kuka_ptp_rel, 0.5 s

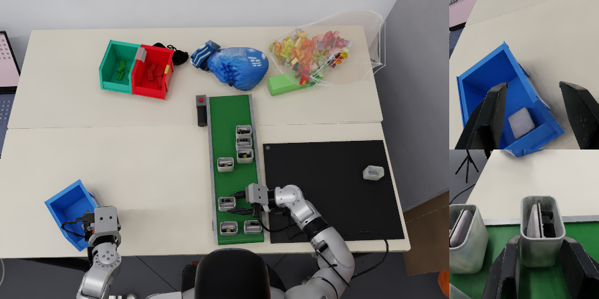R joints -40 -40 41 15 35 -2 59, 265 -1 58, -4 95 -32, 100 4 0, 29. L joints 35 63 40 -43 -68 45 30, 231 332 120, 80 37 -47, 18 -90 -41, 46. Camera 30 8 1008, 39 1 -92, 0 -100 -1

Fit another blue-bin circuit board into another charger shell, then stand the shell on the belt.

R: PTP_REL {A1 0.14, A2 0.72, A3 0.22, A4 1.62, A5 -0.52, A6 -1.28, A7 0.33}
R: GRIP(15.6)
L: PTP_REL {A1 -9.72, A2 1.34, A3 -1.59, A4 23.03, A5 -27.52, A6 1.30, A7 15.20}
L: GRIP(44.5)
